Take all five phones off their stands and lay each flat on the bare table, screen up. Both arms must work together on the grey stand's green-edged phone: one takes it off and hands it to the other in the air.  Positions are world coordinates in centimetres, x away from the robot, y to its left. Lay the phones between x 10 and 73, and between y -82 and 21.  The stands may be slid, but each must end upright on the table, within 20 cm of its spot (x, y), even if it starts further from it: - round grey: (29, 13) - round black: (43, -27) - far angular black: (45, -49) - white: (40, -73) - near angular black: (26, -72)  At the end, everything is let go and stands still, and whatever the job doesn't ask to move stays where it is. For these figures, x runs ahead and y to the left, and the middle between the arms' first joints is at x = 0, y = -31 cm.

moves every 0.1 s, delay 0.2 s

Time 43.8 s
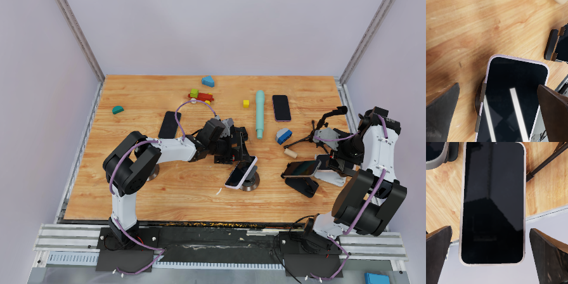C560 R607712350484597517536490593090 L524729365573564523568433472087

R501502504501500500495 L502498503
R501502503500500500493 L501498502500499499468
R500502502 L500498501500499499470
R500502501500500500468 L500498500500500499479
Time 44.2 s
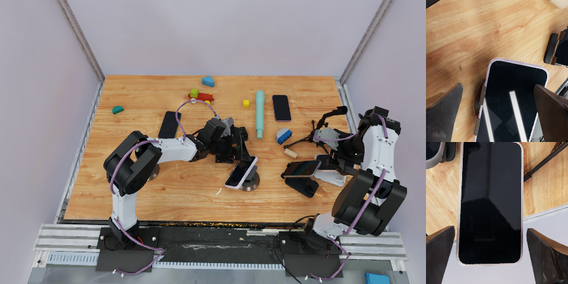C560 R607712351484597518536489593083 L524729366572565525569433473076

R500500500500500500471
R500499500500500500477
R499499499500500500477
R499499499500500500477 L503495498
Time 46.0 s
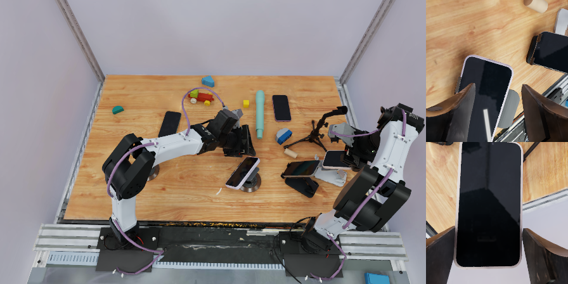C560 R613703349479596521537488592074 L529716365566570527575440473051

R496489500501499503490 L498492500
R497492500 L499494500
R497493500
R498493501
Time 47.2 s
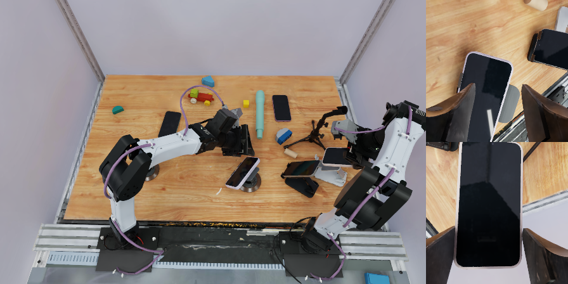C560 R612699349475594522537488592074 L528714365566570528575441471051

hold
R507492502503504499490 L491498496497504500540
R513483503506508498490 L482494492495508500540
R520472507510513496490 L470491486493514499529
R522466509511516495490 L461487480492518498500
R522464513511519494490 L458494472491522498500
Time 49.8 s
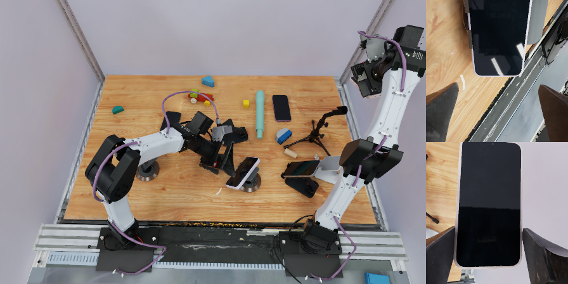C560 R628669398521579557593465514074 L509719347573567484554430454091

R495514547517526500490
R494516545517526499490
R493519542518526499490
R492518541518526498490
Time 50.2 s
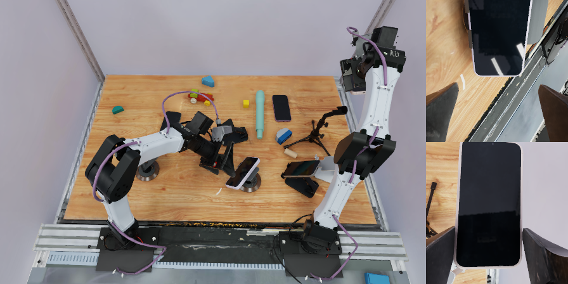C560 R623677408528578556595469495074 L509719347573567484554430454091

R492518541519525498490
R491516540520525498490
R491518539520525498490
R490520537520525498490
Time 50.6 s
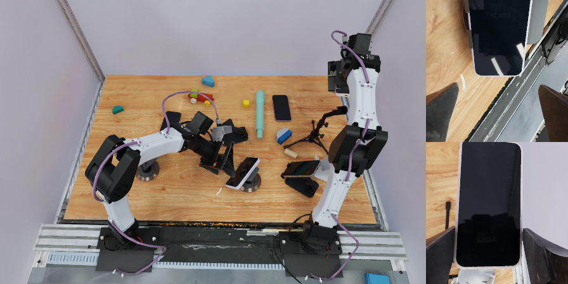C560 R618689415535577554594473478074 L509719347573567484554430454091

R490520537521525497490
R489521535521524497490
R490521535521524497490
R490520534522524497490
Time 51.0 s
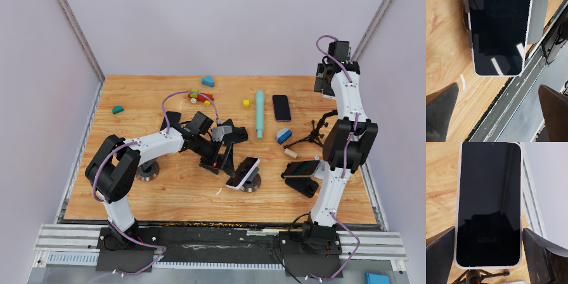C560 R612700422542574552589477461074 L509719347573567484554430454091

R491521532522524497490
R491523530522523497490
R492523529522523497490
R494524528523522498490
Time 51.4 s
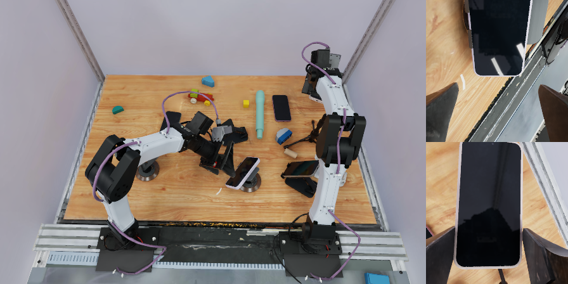C560 R606712428549571551582482446074 L509719347573567484554430454091

R495525526523521498490
R499524523522519498490
R502518521520517497490
R504512520519514497490
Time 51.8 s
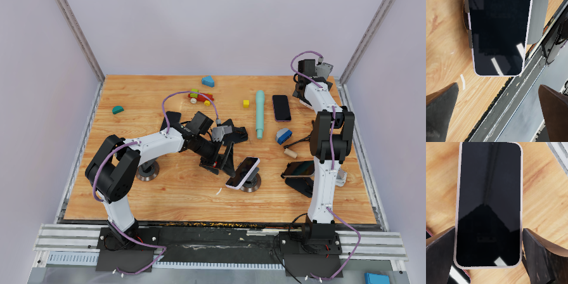C560 R602726432554568550575489434074 L509719347573567484554430454091

R505505517517512496490
R505501515516510495490
R505499513514509494490
R504498511513508494490
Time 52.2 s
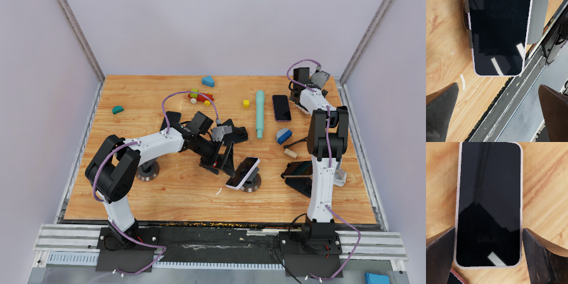C560 R602735435556566550570495429074 L509719347573567484554430454091

R504498509511508494490
R503500507510507495490
R503502506508507495490
R502504505508506495490
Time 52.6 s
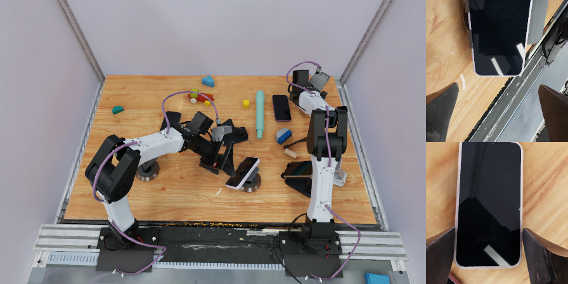C560 R602736436557563552568498427074 L509719347573567484554430454091

R502505504507506495490
R502504503506506496490
R501502503506506496490
R501502502505505496490
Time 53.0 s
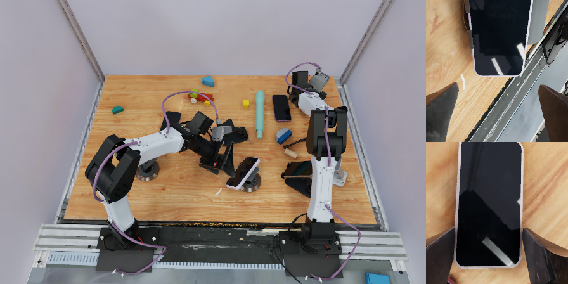C560 R603737437558562553568499426074 L509719347572567484555430454091

R501501502505505496490
R501501502505505496490
R501500502505505496490
R501500501504504497490
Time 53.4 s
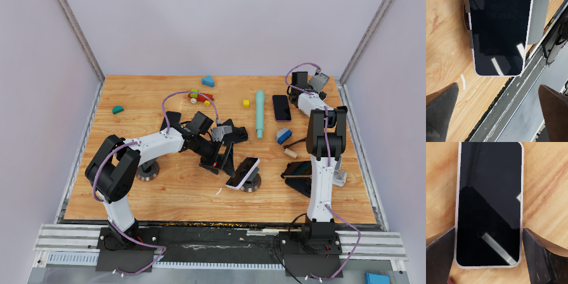C560 R603738437559561553567499426074 L509719347572567484555430454091

R502500500502503498490
R502500500501502499518
R502500500501501500518
R502500500500500500517
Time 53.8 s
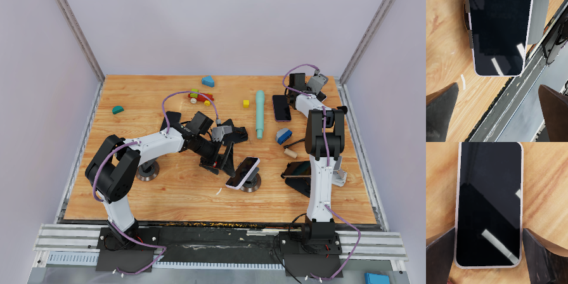C560 R603738438563557553564500423074 L509719347572567484555430454091

hold
hold
hold
hold
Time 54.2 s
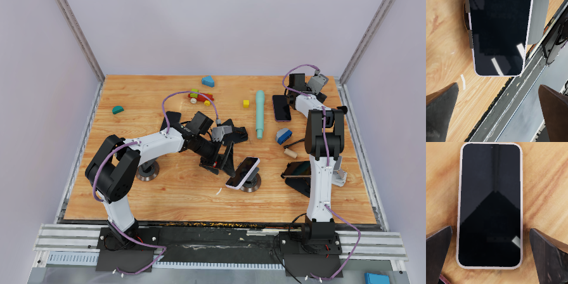C560 R603738438563556553564501423090 L509719347572567484555430454091

R500489499 L505504498501500501500
R499479499 L509509496
R495465496497498499500 L512512495501500502500
R492452494497496499500 L515515494
R484444490495493498500 L517516495
R476437486494490497500 L516518496
R467437483493486496500 L515518498
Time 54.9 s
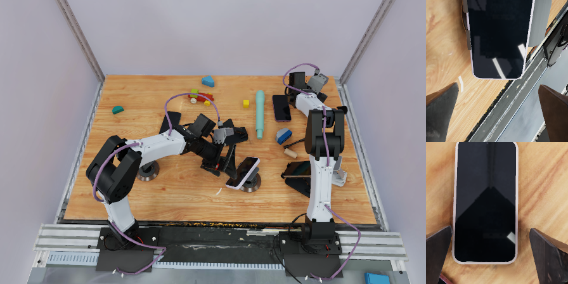C560 R603737436563559550564497423090 L511720345571568485556431454091

R463442478491484496500 L514517499
R463452474489483495500 L514515499
R464463468486483495500 L513514499
R465472464484483495500 L512513499
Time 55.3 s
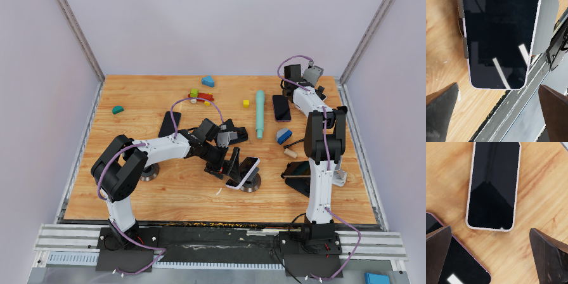C560 R594724432560561552572489431091 L514724344571569485557431455091

R465476462483482496500 L511512499
R467475461483482496500 L509511500
R468473460483481496500 L507509500
R471472457484480497500 L506508500
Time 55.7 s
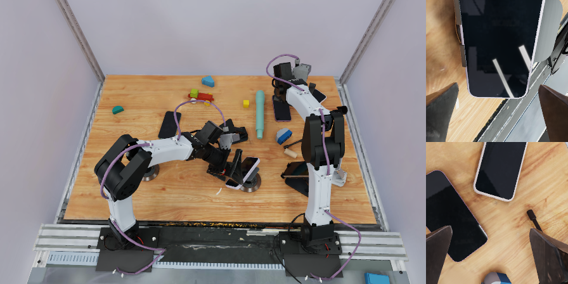C560 R583719424555565552580477445091 L516726343571569485557431455091

R473473454483480498500 L505507500
R477474451483478499500 L505507499501500500493
R480475451482478500500 L505507499501500501493
R484478448482476501500 L504507499501500501491
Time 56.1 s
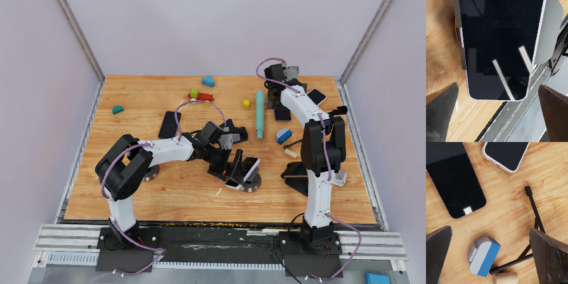C560 R574714414548572550587467463091 L517726343571569486557431454090

R485480448481475501500 L503504500500500500495
R488482447481474502500 L501501502501500500467
R490483449481474503500 L501499502501500499470
R494484449481474504500 L500499501500500500478
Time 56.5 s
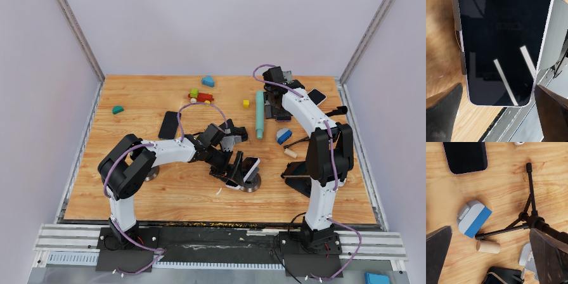C560 R569710401539579547592463487091 L518728342571569485557432454077

R497485450481473505500 L499499501500500500478
R500485450481473505500 L500499501501500500478
R502486450481473506500
R505487450480473506500 L502496499
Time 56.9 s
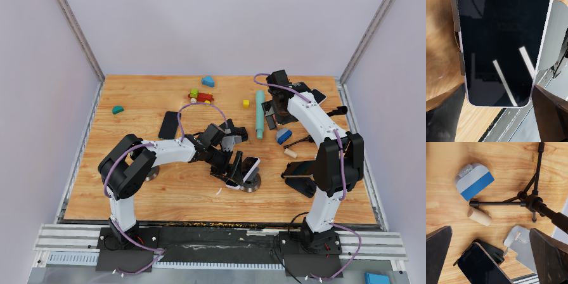C560 R567707389527587540593465514091 L518728342571569485557432454074

R507488449480474506500 L505492497
R507489449480473506500 L508487495
R506489447480473506500 L511482492
R506490448480473505500 L512474492502500501490
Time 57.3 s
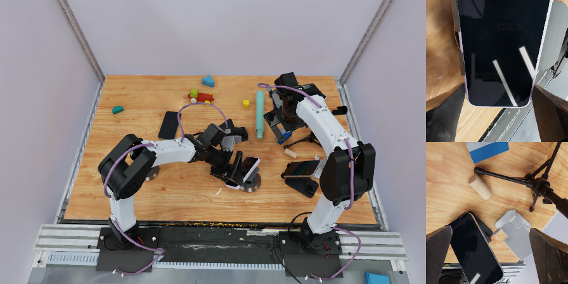C560 R568704377515594530588473539091 L518728342571569486557432454074

R505491450481475505500 L510468493503501502490
R503492458484480505500 L508467496503500501490
R502494462486483504500 L505463499504500501490
R501495466488485503500 L504460501505500501490
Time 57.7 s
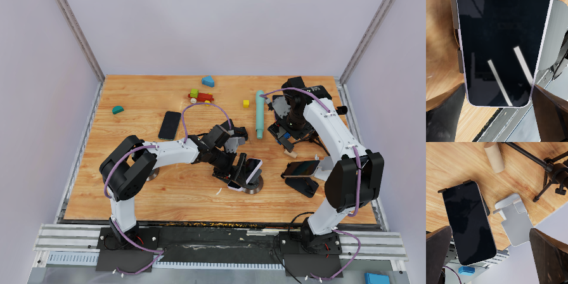C560 R570702366507598517577483561091 L520727340567572486560435454074

R501496468489487503500 L504458502506501501490
R500495471490488503500 L504459503507501500490
R499495475492490504500 L503465501506501499490
R498495477492491503500 L502472500505502498490
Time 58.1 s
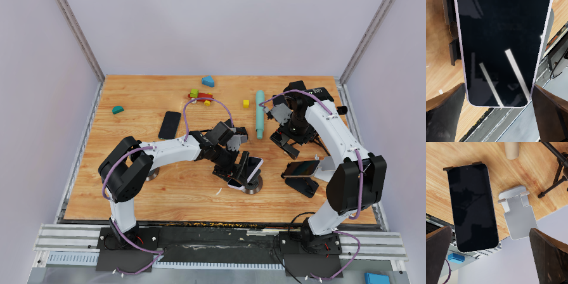C560 R571703360506599509569489571091 L520723340563577488564439453074

R498495477492492503500 L503475500504502496490
R497495477492492503500 L505475500504502495490
R497496476492492503500 L506474501504503494490
R497496478493493503500 L507474501505503494490
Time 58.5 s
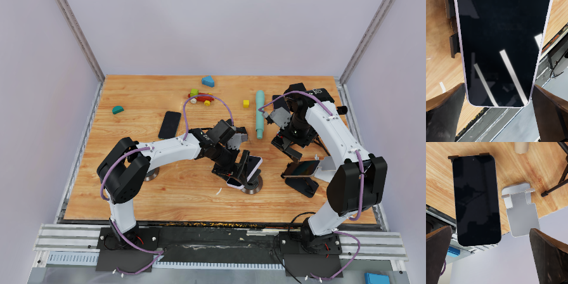C560 R571703357506600505564493576091 L519721340560579489567442453074

R497495481495495503500 L507476502504503494490
R496494484496496504500 L506482501503502495490
R496494485497497504500 L503492499501501497490
R495494485496497504500 L500501497
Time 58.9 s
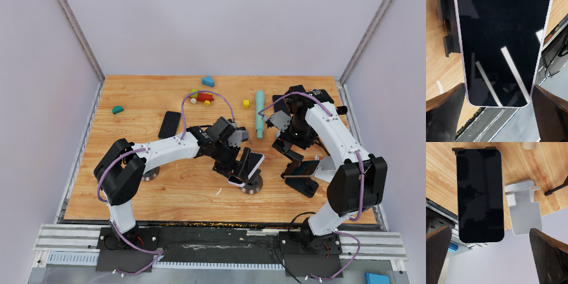C560 R572703355506600502562495579091 L520716341563577491564442450074

R496494485496497504500 L500504497
R496495488497498503500 L500504497
R497497492498498502500 L499504498
R498499496 L499504498
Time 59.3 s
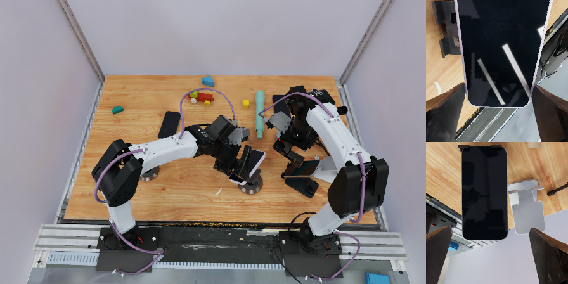C560 R571702353504600500561497580091 L521714341565576492563441449074

L499504498
L499504499
L499504500
L500503500
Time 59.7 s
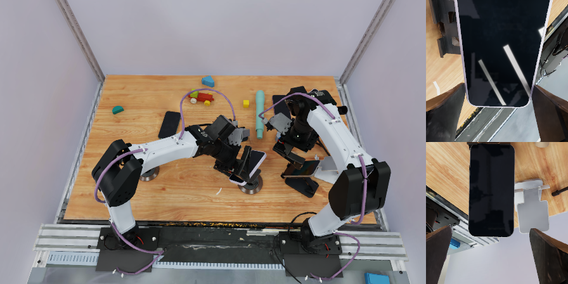C560 R571701351502600499559500581091 L521714341565576491563441449074

L500502501
hold
hold
hold
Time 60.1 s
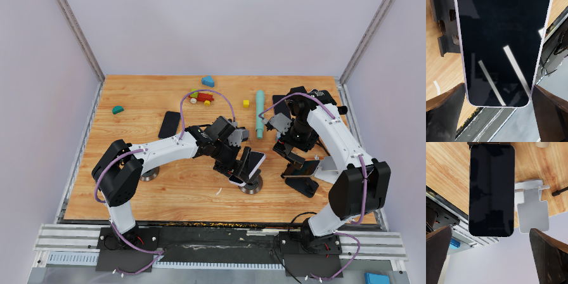C560 R571701351502600499559500581091 L521715340565576491563441449074

R503506499498500497500 L492498504503501500490
R506511497496500494500 L483495506505503501490
R508516496495500491500 L470493508509506501490
R510518497495500490500 L461489509513508501490
R510518499496500491500 L453490506515511503490
R511516501498501493500 L451495502516515505490
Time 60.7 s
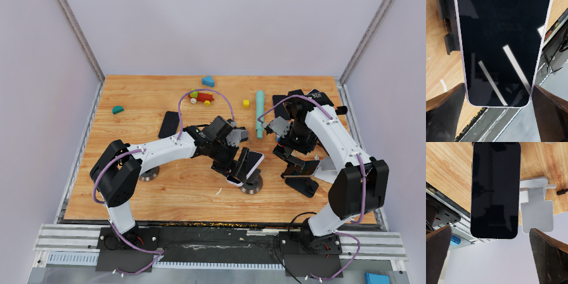C560 R571704349506600494558501581091 L517715341564576492561443445074

R510514502500501495500 L450503496516518508490
R509513502501502496500 L448511493515519510490
R508512503502501497500 L447514491515520512490
R508511503503501498500 L447515491515521512490
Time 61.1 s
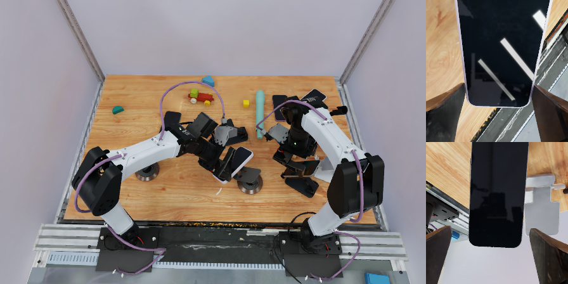C560 R573709347511599489557502582091 L505712342563577495553452430074

R508508504503501498500 L448515492516521513490
R509506504503501499500 L447516491516522513490
R508502505504501499500 L447518491515522514490
R507500505504501499500 L446518491515522515490
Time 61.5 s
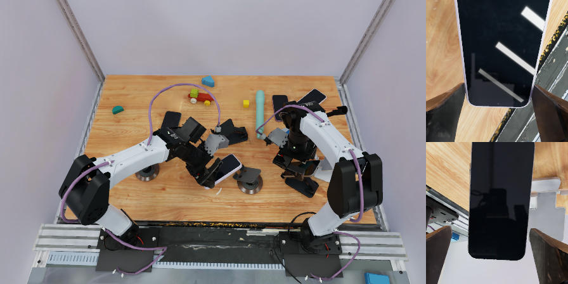C560 R574713346512599488557503582091 L492716339557582495541466415074

R506498505504501499494 L446519491514522515490
R505497505504501499494 L446520491514522516490
R506497504503501499491 L447522491513522516490
R506497504503501499495 L448524492512522516490
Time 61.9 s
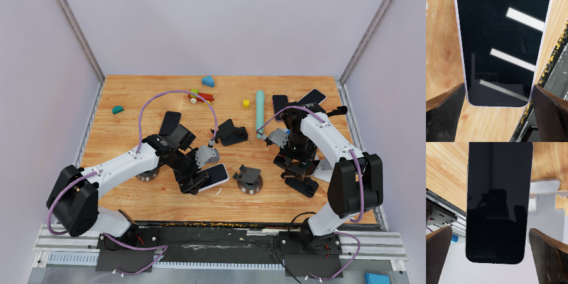C560 R575714346512599489557502582088 L479720337549587497524483405074

R505498503502501499491 L453529493511519515490
R503498503502501499494 L458533494509517514490
R501499502501501499471 L469533497506512511490
R500500501501500499475 L480531502505508508490
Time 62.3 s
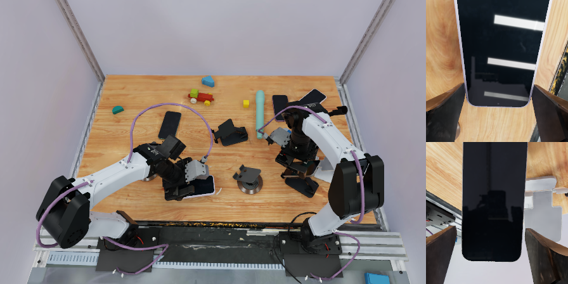C560 R576713346513599491558500581078 L467727334540592498506496400074

R500500500500500500481 L488524506504504505490
R500500500500500500481 L491522505503502505490
R500500500500500500481 L492515504501501505490
L491510503501500505490
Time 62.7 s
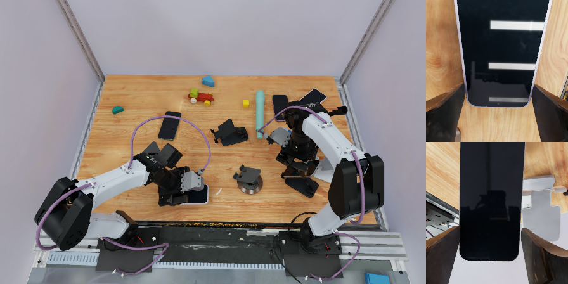C560 R576713347513599491558500582070 L463736333536593499497500400074

R502496499 L491506502500500505490
R504492497 L490506500499499505490
R508486495 L489506498498499506490
R510481492 L488506498498499506490
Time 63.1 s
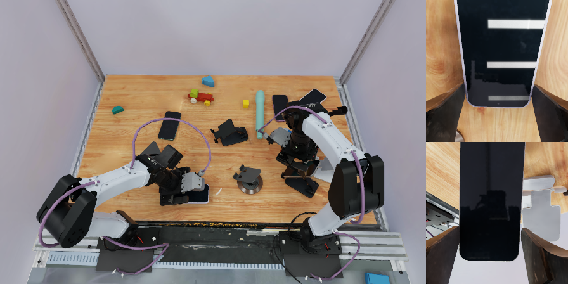C560 R576713347513599491558500581070 L463737334537593501496503400074

R510474492501500502490 L489506497498499506490
R508469491501499503490 L491504496498499504490
R503465495503499507490 L494503495498500503519
R497463497505498511490 L496501496498500502519
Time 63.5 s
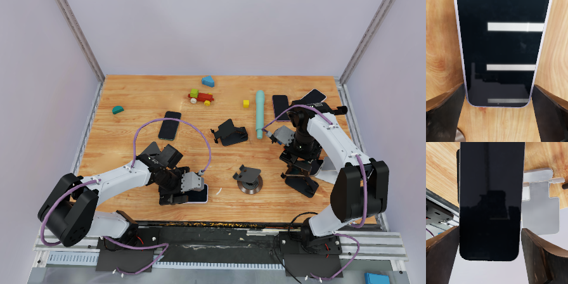C560 R579710346512599494559498581070 L462738335535594501497503400074

R494473496503498510490 L498500497499500501517
R494484495501498507490 L498500498
R494493494498498505490 L499490499
R495497495497499503490 L500480500
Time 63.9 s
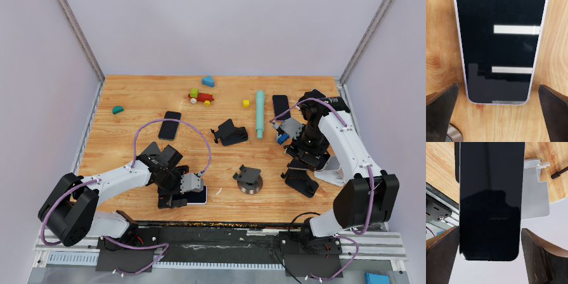C560 R580700347507600501559495580070 L461739334533594500497502400091

R496497497498499503490 L504466502500501499500
R496497498498499502490 L509454507501502496500
R497497499 L518454510500505493500
R498497500 L524460508497508491500
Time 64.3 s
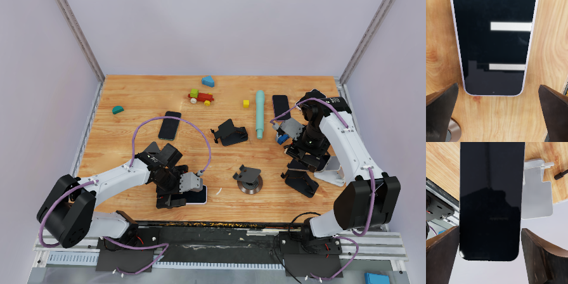C560 R579700345505600500559497581070 L460734334532595499496500400091

L532469507494511488500
L538476508492513486500
L542480510492514484500
R500502501 L546480512493515482500
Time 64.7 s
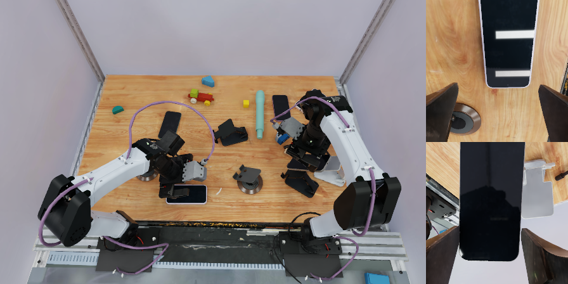C560 R578699345503600499558499581070 L467723338538593496490500400091

L548480513494516480500
L549480513494516479500
L549480512494516479500
L550480512494516478500
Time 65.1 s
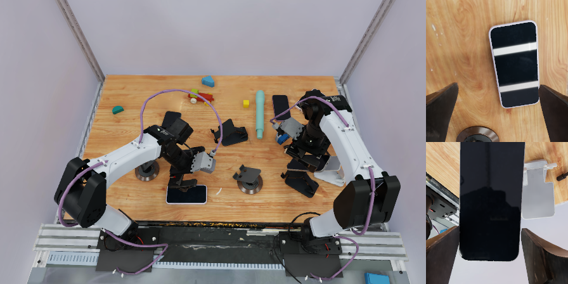C560 R578699345503600498558499581070 L478720342547587485477495403091

L550480512494516478500
L550480511493516478500
L550480510493515478500
L550481508493515477500
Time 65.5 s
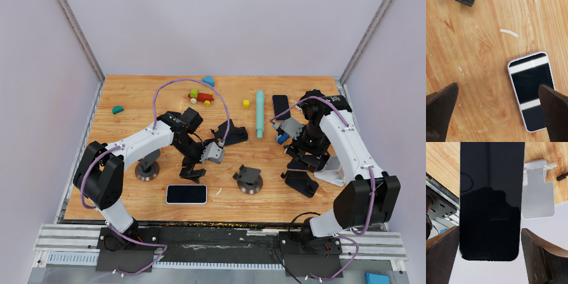C560 R578699345503600498558499581070 L491717348557578473463495407091

L550482506492515477500
L547484504492515478500
L538485501493512482500
L532488496494510484500
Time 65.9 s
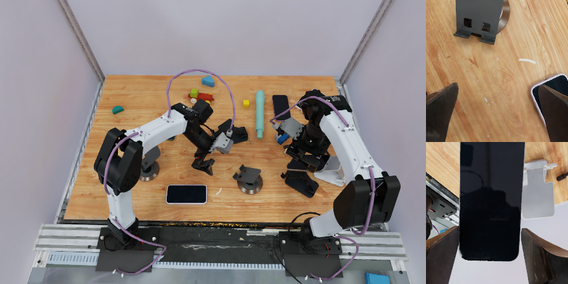C560 R578699345503600498558499581070 L504715354565566462452497413091

L528488493494509486500
L528489494494508487500
L527491495495508488500
L521491493495506490500
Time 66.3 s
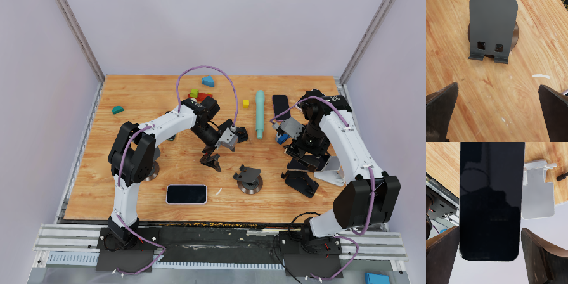C560 R578699345503600498558499581070 L511716356568558454444500417091

L518491492495505491500
L517490493495505492500
L518491494495505492500
L518493494495505492500
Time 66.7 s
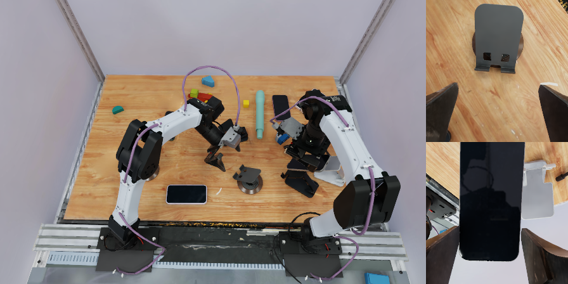C560 R578699345503600499558499581070 L515717356569553450441501419091

L517494492495504492500
L515491491495503493500
L513489492496503493500
L512488493497502494500
